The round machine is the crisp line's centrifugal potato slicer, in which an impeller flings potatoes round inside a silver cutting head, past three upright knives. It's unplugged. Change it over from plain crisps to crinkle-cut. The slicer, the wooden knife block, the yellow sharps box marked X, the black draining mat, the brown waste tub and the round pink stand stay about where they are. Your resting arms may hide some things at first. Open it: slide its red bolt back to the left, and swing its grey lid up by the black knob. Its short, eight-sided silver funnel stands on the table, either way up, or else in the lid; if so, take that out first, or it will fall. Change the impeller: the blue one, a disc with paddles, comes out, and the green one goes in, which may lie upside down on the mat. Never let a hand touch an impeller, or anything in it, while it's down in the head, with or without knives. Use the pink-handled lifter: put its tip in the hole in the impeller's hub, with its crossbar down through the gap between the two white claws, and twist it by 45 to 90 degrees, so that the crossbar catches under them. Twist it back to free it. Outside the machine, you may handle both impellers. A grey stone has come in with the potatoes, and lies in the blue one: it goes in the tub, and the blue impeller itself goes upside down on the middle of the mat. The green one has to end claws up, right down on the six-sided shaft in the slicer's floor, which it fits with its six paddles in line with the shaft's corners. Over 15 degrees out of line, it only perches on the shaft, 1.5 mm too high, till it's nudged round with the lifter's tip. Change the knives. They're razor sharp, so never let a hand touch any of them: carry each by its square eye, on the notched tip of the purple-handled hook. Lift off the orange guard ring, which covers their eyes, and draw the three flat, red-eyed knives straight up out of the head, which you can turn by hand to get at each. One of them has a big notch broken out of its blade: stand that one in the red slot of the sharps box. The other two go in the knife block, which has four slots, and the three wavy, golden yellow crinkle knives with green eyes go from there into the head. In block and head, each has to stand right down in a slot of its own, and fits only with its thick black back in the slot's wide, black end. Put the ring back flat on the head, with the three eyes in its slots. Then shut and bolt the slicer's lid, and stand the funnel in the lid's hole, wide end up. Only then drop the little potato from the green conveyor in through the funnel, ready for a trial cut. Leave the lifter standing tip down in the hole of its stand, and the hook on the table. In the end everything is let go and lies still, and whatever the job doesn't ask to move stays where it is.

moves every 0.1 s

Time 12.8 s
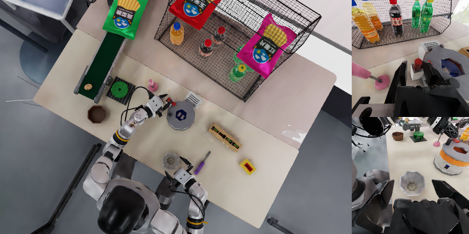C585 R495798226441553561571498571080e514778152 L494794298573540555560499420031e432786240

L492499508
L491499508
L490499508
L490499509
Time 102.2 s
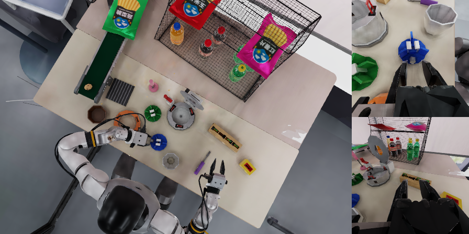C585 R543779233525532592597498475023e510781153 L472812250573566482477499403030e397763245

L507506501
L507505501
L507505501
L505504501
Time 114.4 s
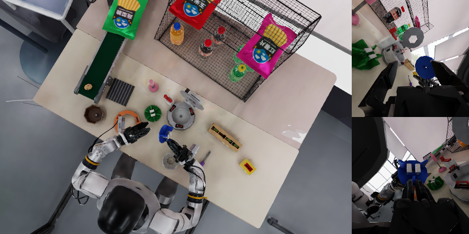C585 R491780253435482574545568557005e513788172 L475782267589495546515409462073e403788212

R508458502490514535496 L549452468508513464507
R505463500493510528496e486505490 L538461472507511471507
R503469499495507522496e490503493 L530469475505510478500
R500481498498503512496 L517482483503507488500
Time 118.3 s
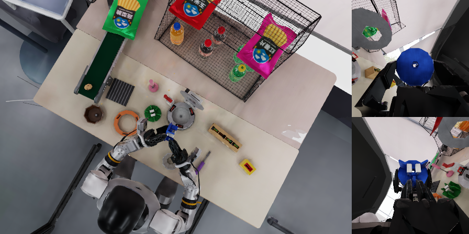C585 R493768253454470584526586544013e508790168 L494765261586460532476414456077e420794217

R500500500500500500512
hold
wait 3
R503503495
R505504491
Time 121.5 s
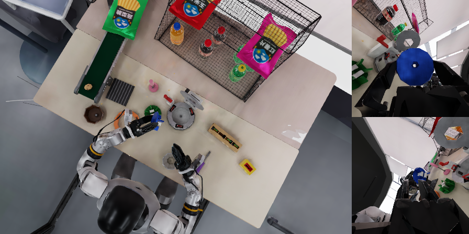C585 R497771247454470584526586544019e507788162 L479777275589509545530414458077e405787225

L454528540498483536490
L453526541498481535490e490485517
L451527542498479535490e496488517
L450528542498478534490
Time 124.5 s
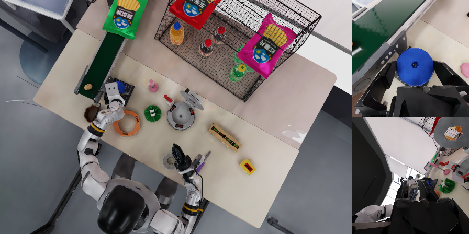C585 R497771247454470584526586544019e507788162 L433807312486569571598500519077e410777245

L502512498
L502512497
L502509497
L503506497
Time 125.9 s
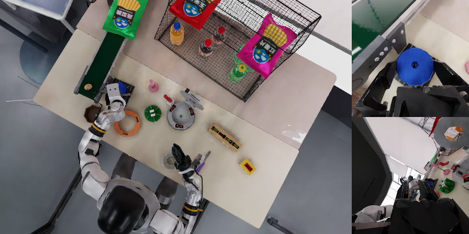C585 R497771247454470584526586544019e507788162 L433811311487570570598500518077e410778244

R503505496497503496500 L500500499499500500514
R506511491493506491500 L500500499499500500506
R512520481487512481500 L501494494499500499505
R517525475484517474500 L502488489
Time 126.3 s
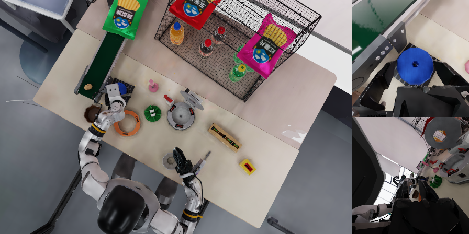C585 R499777242460487591540586530019e505785155 L433810310487571570598500519081e410778244

R520528471482520470500 L503479487
R521527472482520468500 L502472488
R522526472481520467505 L501479493
R523527471481520467505 L501489496
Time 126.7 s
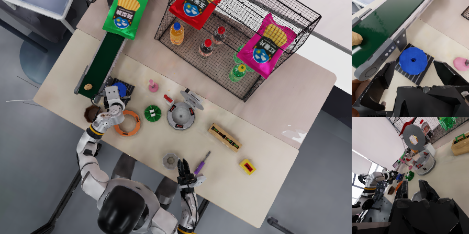C585 R506788231483521596572570497022e498777142 L434803307487571570598499518081e408778244

R524527470481520468505 L500497499
R524528470480520467500 L500498500
R522528470480519468500 L500498500
R521528470479519468500 L500498500
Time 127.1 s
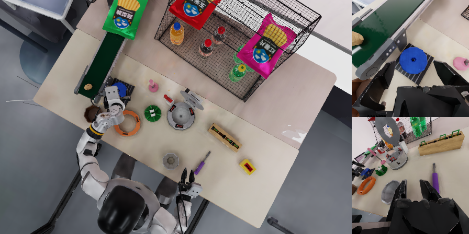C585 R515799220519544588586535463026e487772137 L434803307487571570598499518081e408778244

R521528472480518469500
R521528474481517470500e483498502
R518525490487511481512e497510507
R513520506493504491512
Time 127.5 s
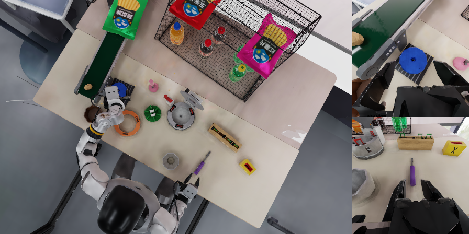C585 R522808214548549573583501445034e481772138 L434802307488571570598499518081e408778244

R507512509497501498507
R501508501
R498504497
R498502498
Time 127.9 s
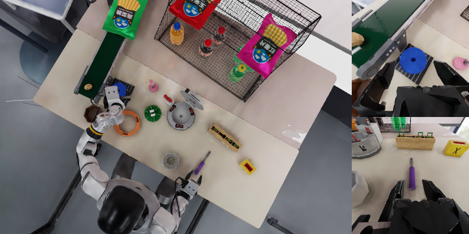C585 R524810216549550572583499445037e483775140 L434802307488571570598499518081e408778244

R498502498
R498502499
R498501499
hold
hold
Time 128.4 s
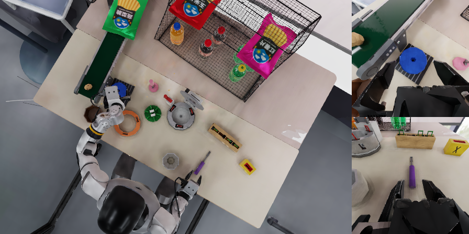C585 R523811216548551571583499444037e483775140 L434802307488571570598499518081e408778244

hold
hold
R503503505
R505506509
R506508510
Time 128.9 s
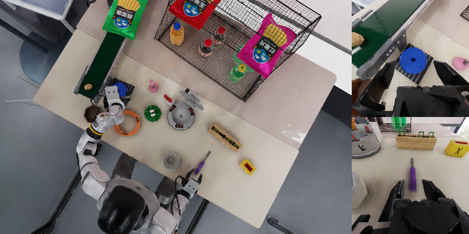C585 R524811218549550572583499445037e484777141 L434802307488571570598499518081e408778244

R506508507
R505507506
R505506505
R506505505
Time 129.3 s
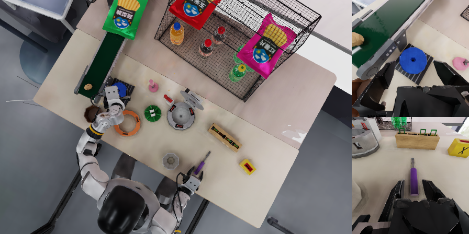C585 R526813220548550572584498445037e485780144 L434802307488571570598499518081e408778244

R506505505
R505505505
R504503503
R503501501
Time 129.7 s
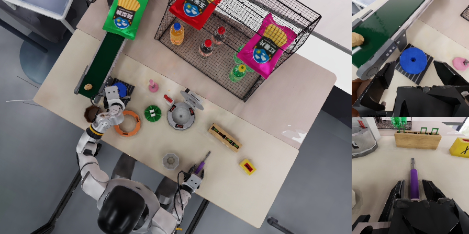C585 R527815222548550572584498445037e486781145 L434802307488571570598499518081e408778244

R502500500501500500462
R502500500501500500462
R502499500501500500477
R501499500500501500485
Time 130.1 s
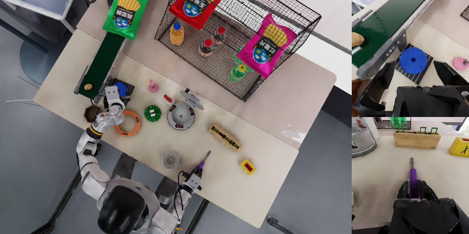C585 R527815222549550571583498445016e486781145 L434802307488571570598499518081e408778244

R501499500500500500485
R500499501500500500485
hold
hold
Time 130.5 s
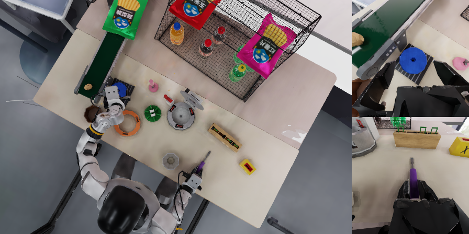C585 R527815222549551571583498445016e487781145 L434802307488571570598499518081e408778244

hold
hold
R500494500
R500489500
R499482505503494502490
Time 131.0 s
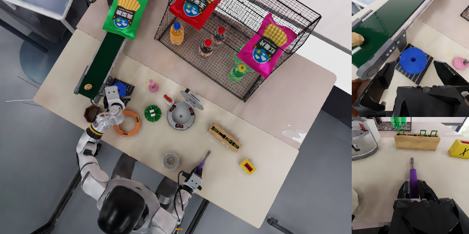C585 R527812222548550572584499445016e488781145 L434802307488571570598499518081e408778244

R498478509504488505490
R496478517507477509490
R495480523510471512490
R496482525510468513490
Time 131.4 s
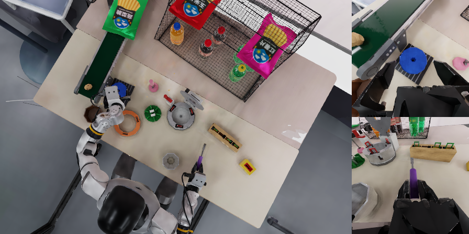C585 R525805229520547586595511472016e498780145 L434802307488571570598499518081e408778244

R497485524509468514490
R497486525508466512490
R497489526507466510490
R498490528505465507490
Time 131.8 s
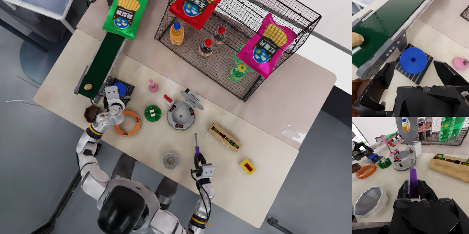C585 R522799240475537589596524517016e514779155 L434802307488571570598499518081e408778244

R497493529503465505490
R497496533501465499490
R498499536500466494490
R498505541499469486490
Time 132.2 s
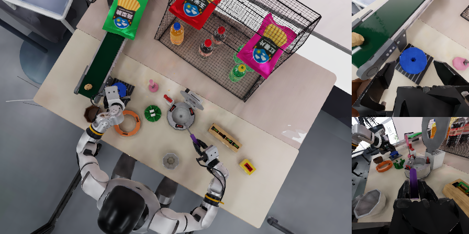C585 R519795254439534572579520558016e526777177 L434802307488571570598499518081e408778244

R498510544500473480490
R496515543501479477490
R496519539502485477490
R497514525501493485490
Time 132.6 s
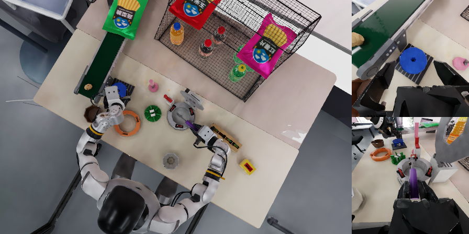C585 R515799269432548556564502577016e526772199 L434802307488571570598499518081e408778244

R499506515501498492490
R502500506501501497490
R502494506
R504494505
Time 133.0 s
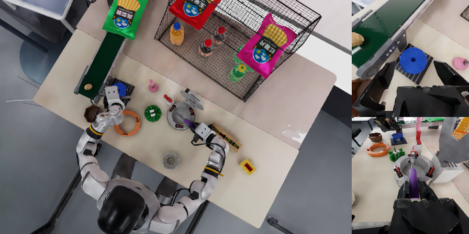C585 R514802270433551554563500578016e525772202 L434802307488571570598499518081e408778244

R504494505
R504494504
R503494504
R503494504
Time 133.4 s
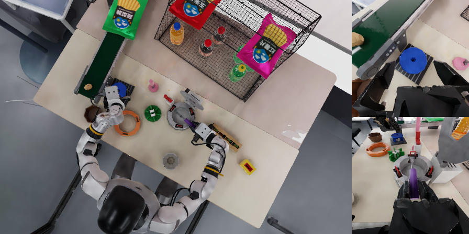C585 R514801270434551555563499578016e525772202 L434802307488571570598499518081e408778244

R502495503
R502496502
hold
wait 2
R499499503
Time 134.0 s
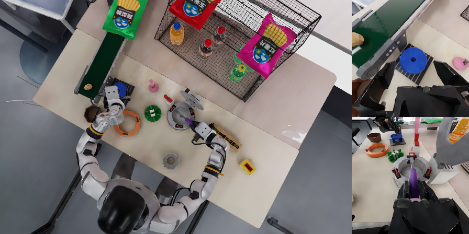C585 R515800271434551555563498577016e525771203 L434802307488571570598499518081e408778244

R497500505
R495501506
R493502505
R492502505
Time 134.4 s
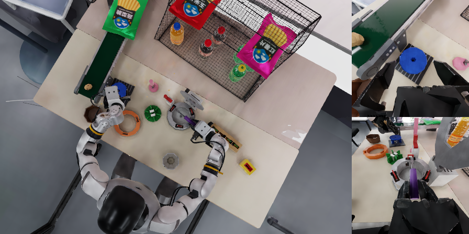C585 R514800273434550556564498577016e524771204 L434802307488571570598499518081e408778244

R491502505
R493502503
R496502501
R497501500
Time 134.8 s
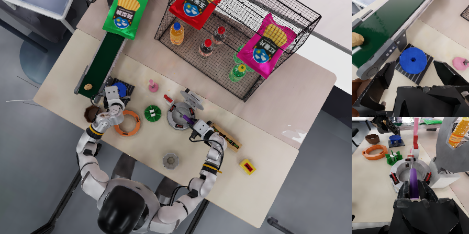C585 R512800274434550556564498577016e523771205 L434802307488571570598499518081e408778244

R497501500
R497501500
R498502500
R498501500
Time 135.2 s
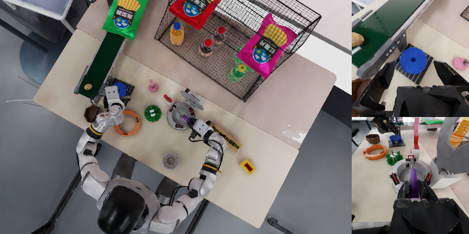C585 R512800274434551556564498577016e523771205 L434802307488571570598499518081e408778244

hold
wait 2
R498500501
R497500503
R496500504
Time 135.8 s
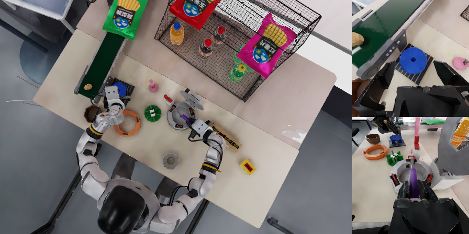C585 R511800275434550555563498577016e523771205 L434802307488571570598499518081e408778244

R496500504
R499501503
hold
R501496500
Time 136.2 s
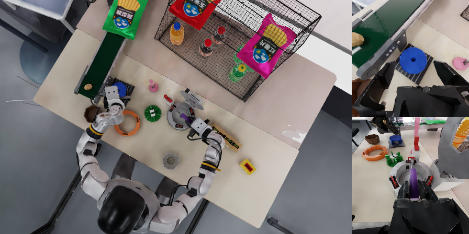C585 R510800275434551555563498577016e523771206 L434802307488571570598499518081e408778244

R500492500
R500484499
R500480499
R500473498
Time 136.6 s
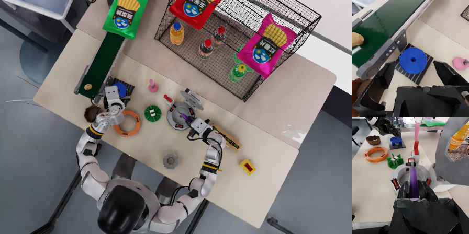C585 R510795275435552555563497578016e524770205 L434802307488571570598499518081e408778244

R499470498
R499478499
R499488500
R500494501
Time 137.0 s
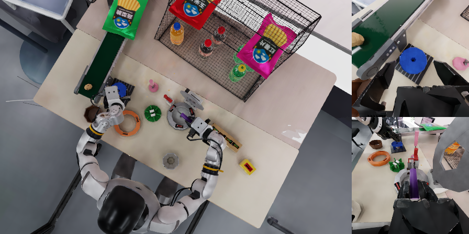C585 R510790275435552555563498577016e526769204 L434802307488571570598499518081e408778244

R501495501
R501495501
R501495501
R501497500
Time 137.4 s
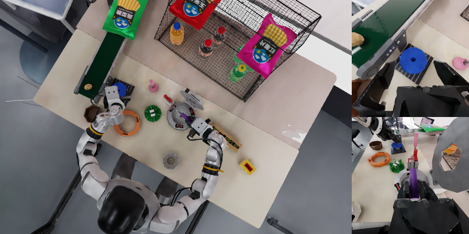C585 R510789275434551556564498577016e526768204 L434802307488571570598499518081e408778244

R501498500
hold
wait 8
R501500498500501500490
R502500496500503500490
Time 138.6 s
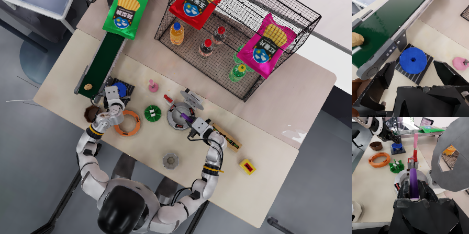C585 R510789275435551556564498577016e526769202 L434802307488571570598499518081e408778244

R504500491500508500490
R506499487499512500490
R509496480500517500490
R509494477501520500490
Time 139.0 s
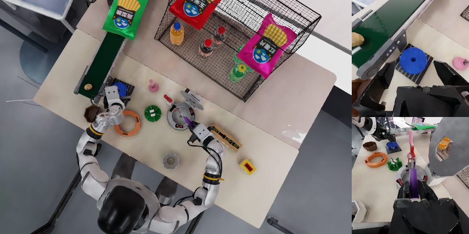C585 R513790269444552565575498566016e528772193 L434802307488571570598499518081e408778244

R512493474501523500490
R512490475501524500490
R514492473501524500490
R515493473501524500490
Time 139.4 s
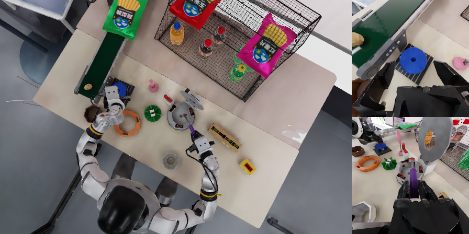C585 R518788259464551578591499542016e527777180 L434802307488571570598499518081e408778244

R516494472501525499490
R516494472500525499490
R516496470500525499490
R517498470499525499490
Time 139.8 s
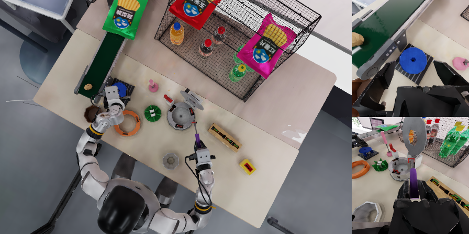C585 R523786250488550586599499514016e521782172 L434802307488571570598499518081e408778244

R517499469499525500490
R517499468498525499490
R518502469498526500490
R517504470497526500490
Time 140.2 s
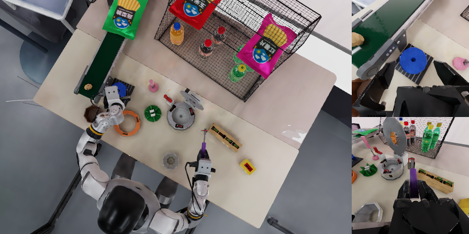C585 R528783241514549586599499484016e514787172 L434802307488571570598499518081e408778244

R517509478497525500490e481511505
R517512486496524500490
R513513499498521500490
R511513505498518500490
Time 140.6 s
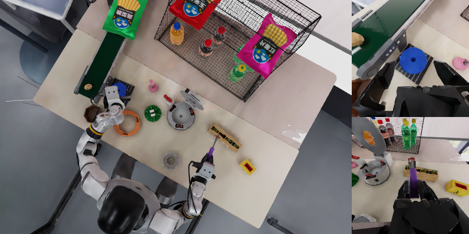C585 R535786238537549579590499457016e508791175 L434802307488571570598499518081e408778244

R508514508497514500490e493503507
R507513504496510500490e499500498
R502511506498506501490
R499512505498505502490
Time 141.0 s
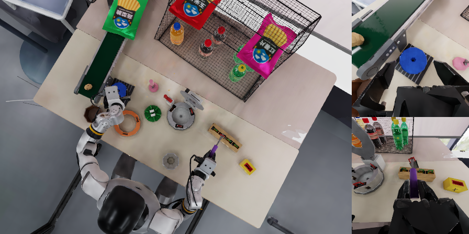C585 R538788241547549573584498446016e507791177 L434802307488571570598499518081e408778244

R501512505498506501490
R503511504497507501490
R502509503498505500490e503499496
R501509503498504500490e505498493
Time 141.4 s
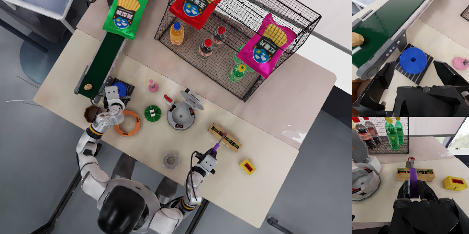C585 R540789242554549569580497440016e506792179 L434802307488571570598499518081e408778244

R498510503498503501490
R496509503498502502490
R496507501
R496506500
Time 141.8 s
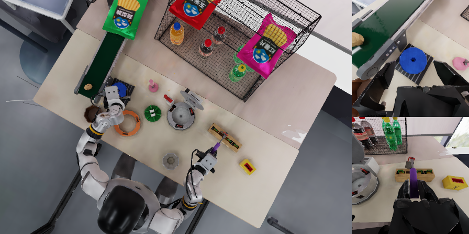C585 R541790243555550567578498437016e507791178 L434802307488571570598499518081e408778244

R496507500
R496506500
R496506500
R497505499
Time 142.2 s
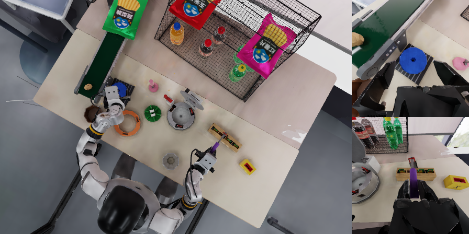C585 R540791243554551567579498438016e507791178 L434802307488571570598499518081e408778244

R498504498
R500502499
hold
hold
